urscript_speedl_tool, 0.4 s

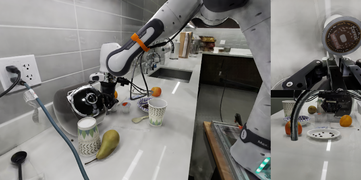R -140 387 591, -8 99 -13, 85 0 -53, 9. Camera 401, 1 40 92, 100 -3 0

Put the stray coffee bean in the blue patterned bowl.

speedl(in_tool([-0.002, 0.002, -0.006, 0.00, 0.00, 0.00]), a=5)
rq_move(255)
